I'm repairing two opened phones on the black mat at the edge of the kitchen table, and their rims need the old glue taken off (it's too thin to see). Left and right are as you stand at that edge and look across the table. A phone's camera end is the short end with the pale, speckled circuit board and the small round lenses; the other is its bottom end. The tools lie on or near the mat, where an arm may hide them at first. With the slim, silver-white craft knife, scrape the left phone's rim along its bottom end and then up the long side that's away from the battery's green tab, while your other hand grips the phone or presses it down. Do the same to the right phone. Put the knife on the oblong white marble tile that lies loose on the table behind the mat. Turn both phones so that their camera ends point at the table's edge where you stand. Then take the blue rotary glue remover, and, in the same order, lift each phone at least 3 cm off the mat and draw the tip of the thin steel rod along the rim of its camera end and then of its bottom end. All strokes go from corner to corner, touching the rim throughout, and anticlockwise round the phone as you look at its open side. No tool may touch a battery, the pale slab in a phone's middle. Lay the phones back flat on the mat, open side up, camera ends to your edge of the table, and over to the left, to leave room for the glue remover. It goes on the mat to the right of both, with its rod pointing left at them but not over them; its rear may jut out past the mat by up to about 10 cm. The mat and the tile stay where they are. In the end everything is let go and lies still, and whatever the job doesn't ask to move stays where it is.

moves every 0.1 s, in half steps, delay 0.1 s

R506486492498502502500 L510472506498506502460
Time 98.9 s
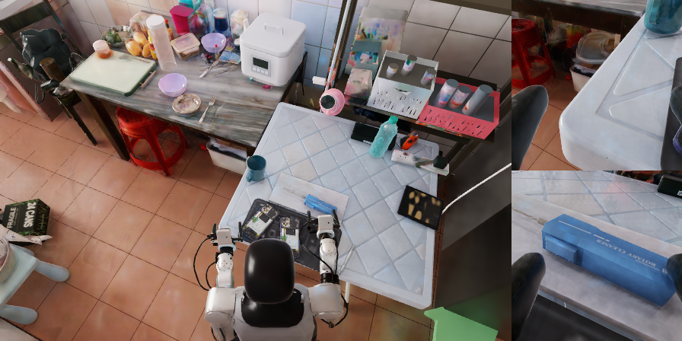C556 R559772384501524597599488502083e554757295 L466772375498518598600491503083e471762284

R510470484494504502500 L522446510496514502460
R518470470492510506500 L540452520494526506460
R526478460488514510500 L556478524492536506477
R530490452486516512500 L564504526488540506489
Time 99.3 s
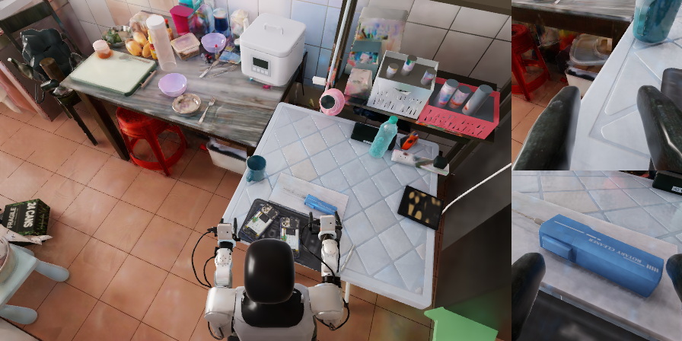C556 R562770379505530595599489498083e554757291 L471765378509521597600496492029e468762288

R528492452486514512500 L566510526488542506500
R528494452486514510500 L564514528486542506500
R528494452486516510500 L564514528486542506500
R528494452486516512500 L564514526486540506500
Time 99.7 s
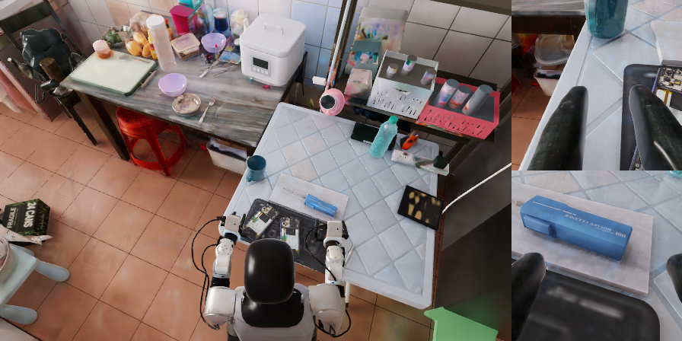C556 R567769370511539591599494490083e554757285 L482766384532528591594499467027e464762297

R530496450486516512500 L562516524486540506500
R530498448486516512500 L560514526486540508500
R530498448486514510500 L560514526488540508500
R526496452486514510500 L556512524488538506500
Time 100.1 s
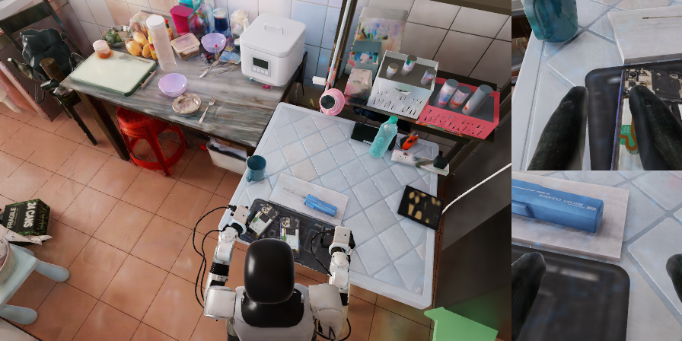C556 R572769361517548586598500481083e554756282 L494768389551537578583501445027e462758307

R524498458488512508500 L546510520490532506500
R520498466490510508500 L536506518492526504500
R512500478494506504500 L522502512496516502500
R510500480494506504500 L518500512496512502500
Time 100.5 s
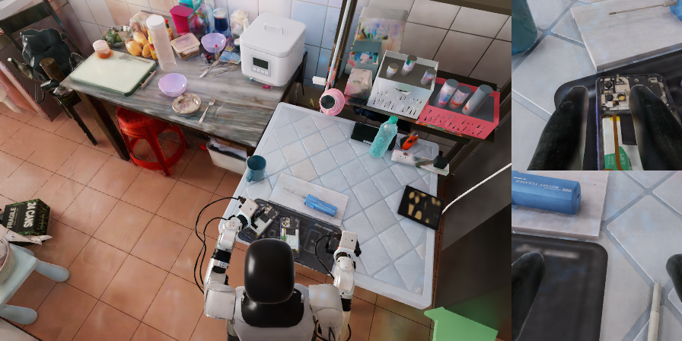C556 R575769355520554582597502475083e554756280 L501771391562543566573500431027e462755316

R508500480494506504500 L516494514498512500500
R510500480494506504500 L516492516500512502500
R508500482496504504500 L514492514500512500500
R508502484496504504500 L514492514500510502500
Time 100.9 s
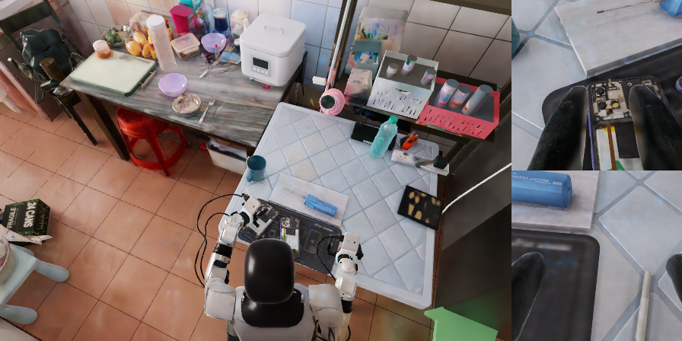C556 R577769353521557579596503472083e554756279 L504772392566545560567499426027e463752319

R508502484496504504500 L514490514500510502500
R508500484496504504500 L514490514500510502500
R506500488 L510490510500506500500
R502500492 L504488508
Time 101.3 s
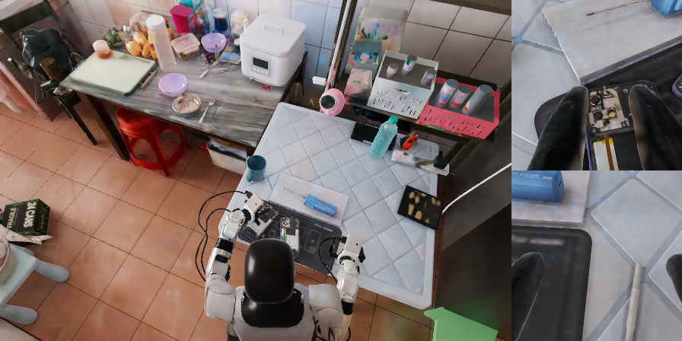C556 R578769350522559578595504470083e554756279 L506772393569547555563498422027e463751322

R500502496 L504486508
L502486508
L502486508
L502484508
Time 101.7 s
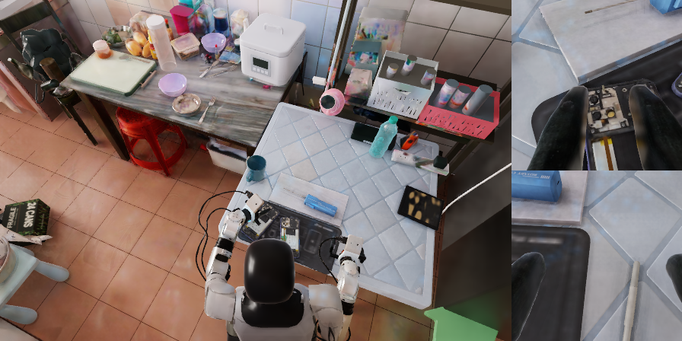C556 R578769350522559577595504469083e554756279 L507772393569547555563498422027e464750323

L502486508
L500490506
L498496502
L498498500
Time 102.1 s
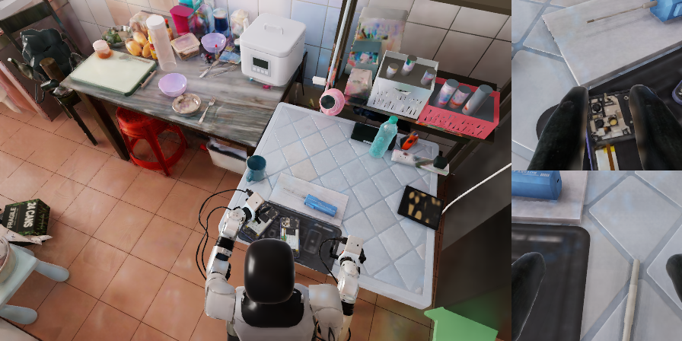C556 R578769350522559577595505470083e554756279 L507771394569546555563498422027e464750323

hold
hold
hold
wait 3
R498498498496484498460
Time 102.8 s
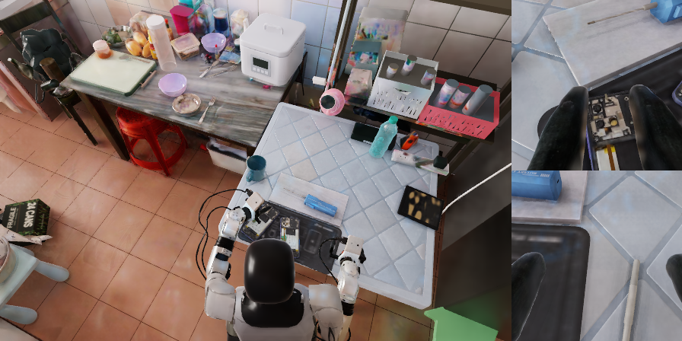C556 R578769350522559578595505470083e556755278 L507770394569546555563498422027e464750323

R498496494492468496460
R498498492490458496460
R496498492490458500476
R496498492490458500488
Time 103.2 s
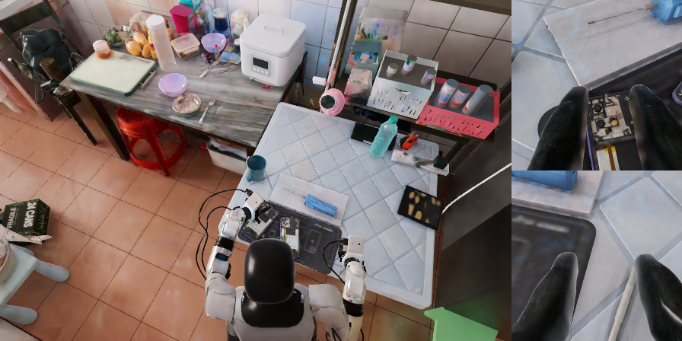C556 R578768349506563577600500492029e563750276 L507770394569546555563498422027e464750323

R498496492490458500500
R500496492490458498500
R500496494492458498500
R500496492492458498500
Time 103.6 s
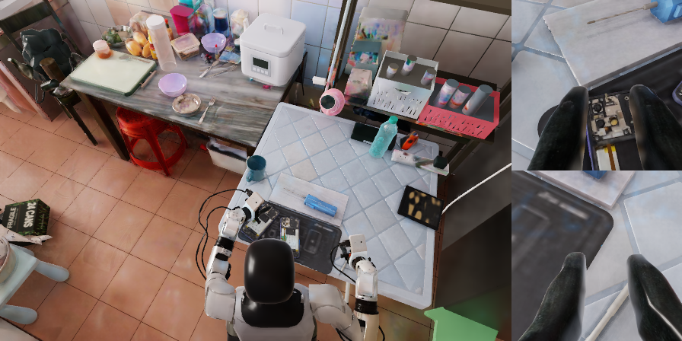C556 R577767348486568572598500520026e573743274 L507770394569546555563498422027e464750323

R502496492492458498500
R506496492490458496500
R506496490490458494500
R508498490492458494500
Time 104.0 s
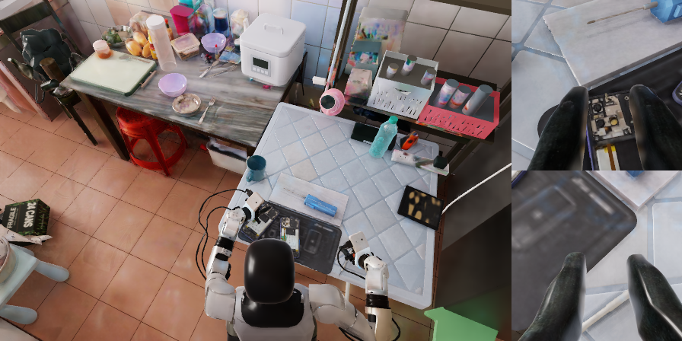C556 R576766347467572561588501547026e579736276 L507770394569546555563498422027e464750323

R508498490492460494500
R510498492494460494500
R510496492494458492500
R510496492494458492500
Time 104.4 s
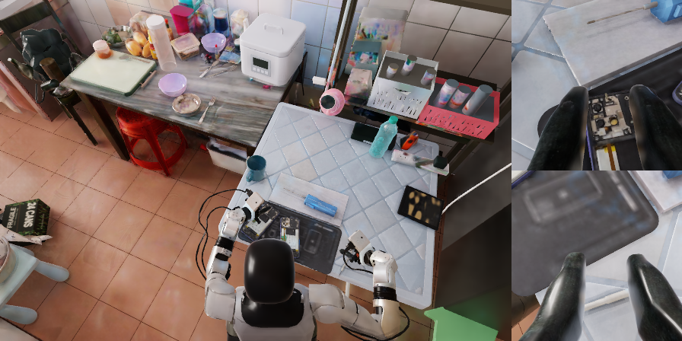C556 R576766345454575547573502569026e583731280 L507770394569546555563498422027e464750323

R510498490494458490500
R510500490496458490500
R510500490496458490500
R510500492498458488500
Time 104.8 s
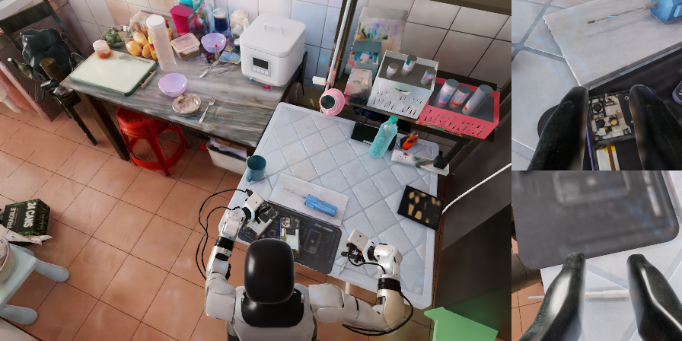C556 R575766344446578530551502586026e585728286 L507770394569546555563498422027e464750323

R510500490498458488500e510474534
R512502490498458488500e510472534
R508500490498458490500
R506502492500458492500
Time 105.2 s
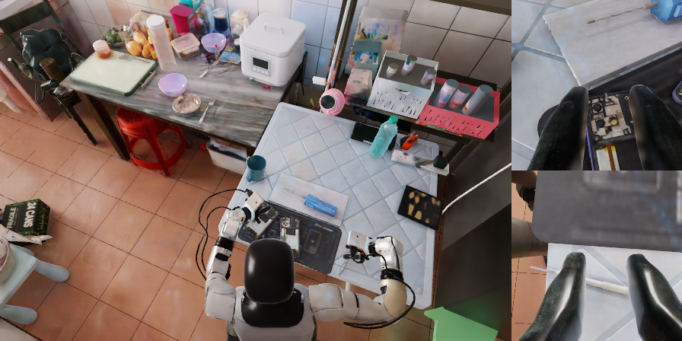C556 R575767342445582514525501597026e586725292 L507770394569546555563498422027e464750323

R510502490500458490500
R512504490502458488500e500486534
R510506490502458488500e502478532
R508506490502458488500
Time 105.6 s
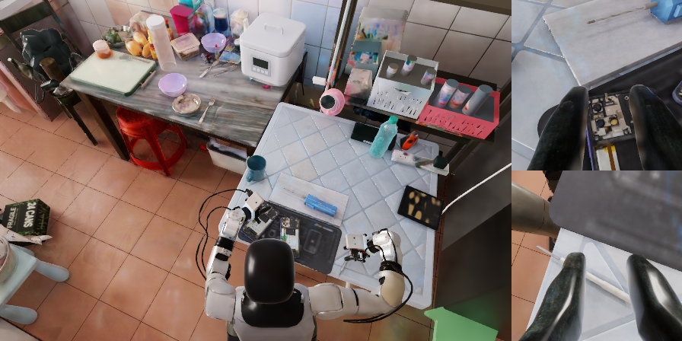C556 R575767341449586499497500600026e586724298 L507770394569546555563498422027e464750323

R506504492504458490500
R510504490504458488500
R510504490504460488500
R508506490504460490500
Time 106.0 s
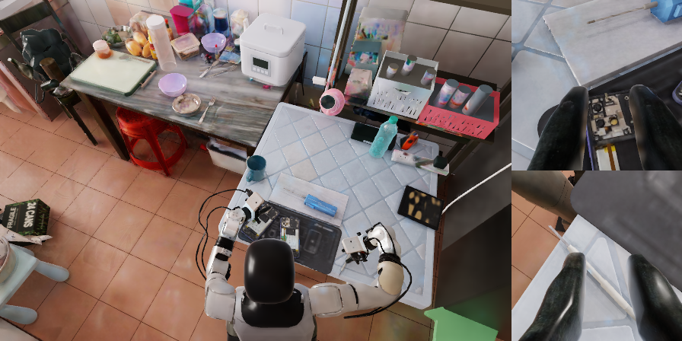C556 R575769339456589487469499595026e586722303 L507770394569546555563498422027e464750323

R508506492506460490500
R510504494506460488500
R512506494506460488500
R514506494506458486500
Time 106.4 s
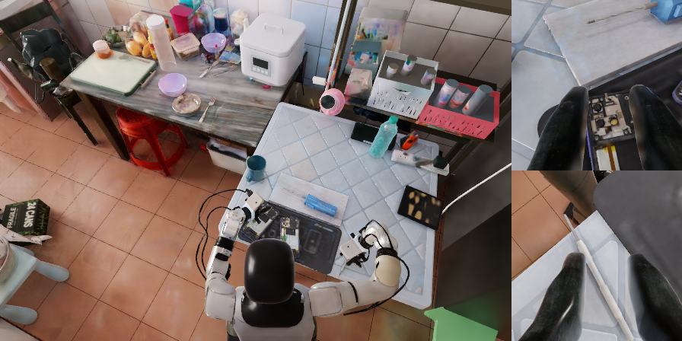C556 R574770338465591478444498583026e585720307 L507770394569546555563498422027e464750323

R514506492506458486500
R510508494506458486500
R508508496508458488500
R506508500506468490500
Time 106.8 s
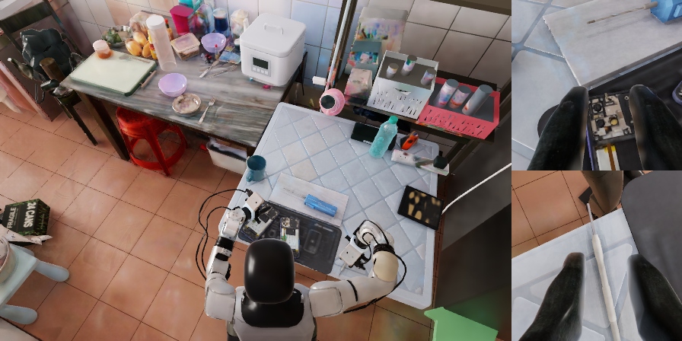C556 R574772335478594473424501565026e584720309 L507770394569546555563498422027e464750323

R508510504506478492500e496486514
R506510508506484494500e496484516
R510514500504486494500
R510512498502492494500
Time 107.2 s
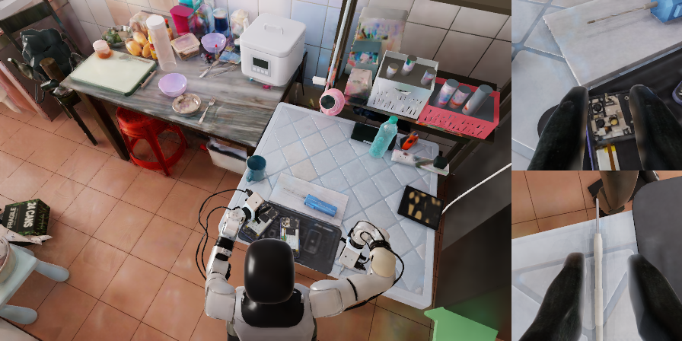C556 R574775335484595472416502554026e583719311 L507770394569546555563498422027e464750323

R508504506
R506498508
R504496510
R504494510
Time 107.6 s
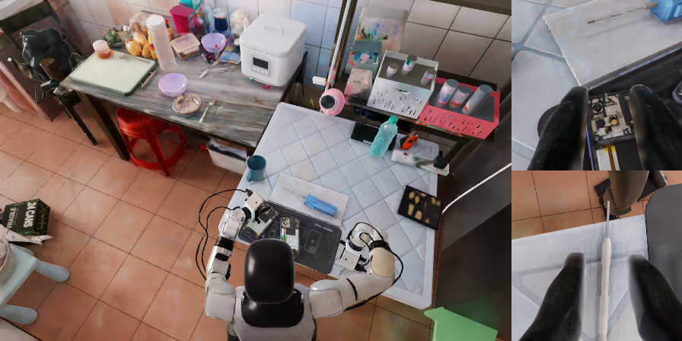C556 R574776334486595471414503551026e583720311 L507770394569546555563498422027e464750323

R506494510504504500500
R506494510
R504496508
R500498504
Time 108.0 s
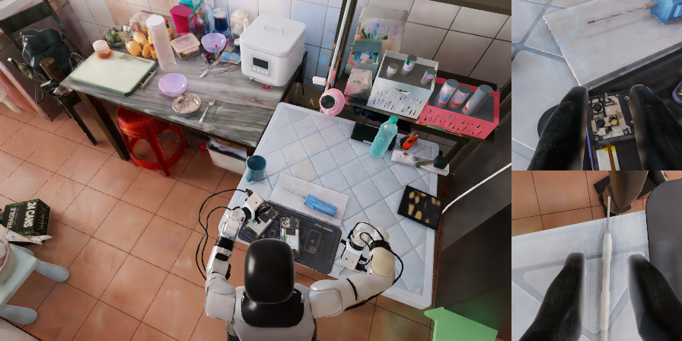C556 R575775335486595472415503552026e583720311 L507770394569546555563498422027e464750323

hold
hold
hold
R498512498508502494500
R496522498514504490500
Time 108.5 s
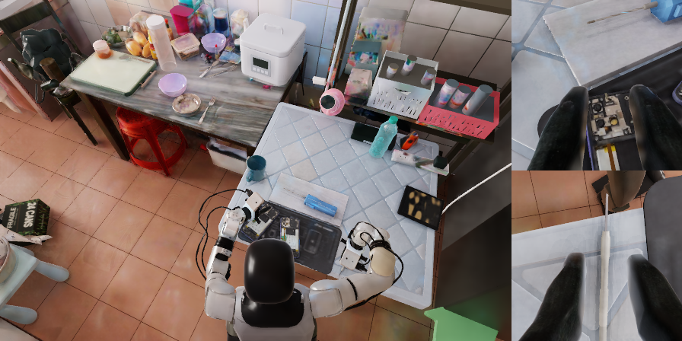C556 R574776335484595474416501554026e584719310 L507770394569546555563498422027e464750323

R500526498516500486500
R498516508514500490500
R502512506510500492500
R502514504504500496500
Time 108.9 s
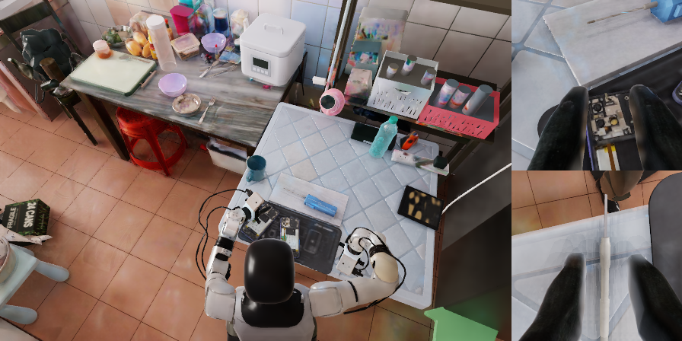C556 R574779335490598481417502555026e585719307 L507770394569546555563498422027e464750323

R504512500
R504512500
R504510500
R502512498
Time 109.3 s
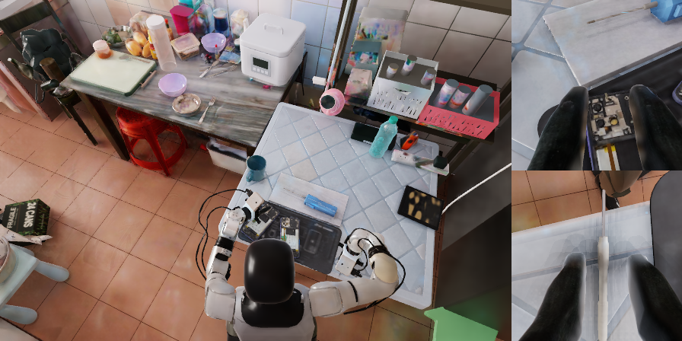C556 R574781335490598482416502555026e585720307 L507770394569546555563498422027e464750323

R504510498
R504508498
R502508498
R502506498
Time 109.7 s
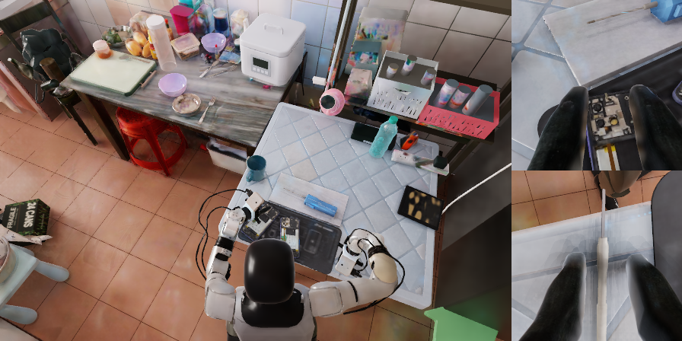C556 R574781335490598482416501554026e585721307 L507770394569546555563498422027e464750323

R502506498
R502506498
R502506496
R502506496
R502506496
R502506496
R502506496
R502506496
R502506496
R502506496
R502506496500500498474
R502504496500500498474
R498504496498500500487
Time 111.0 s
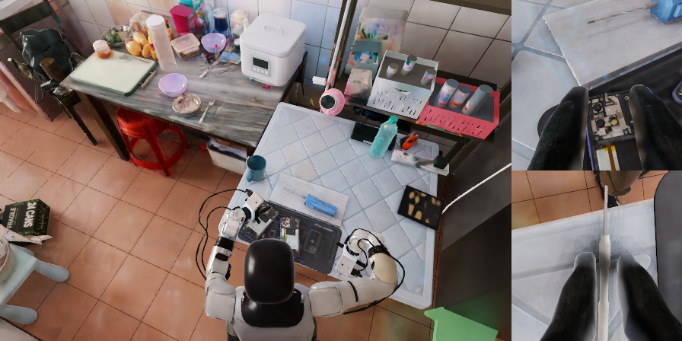C556 R575781335491598483416502554007e585721307 L507770394569546555563498422027e464750323

R500502494498500500494
R500502494498500500494
R500502496498500500494
R498482496498504500494
